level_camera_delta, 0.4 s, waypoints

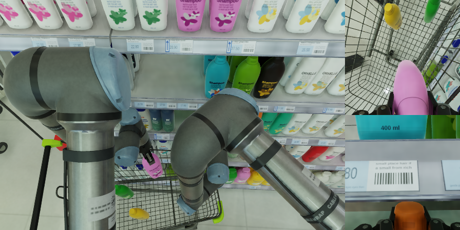R 157 840 554, 6 7 100, 100 0 -6, 36. L -127 1007 383, 13 98 -13, -48 18 86, 44. Camera 749, -2 85 52, 100 2 0

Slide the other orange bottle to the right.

R535498498500500500465 L497465508495488502461
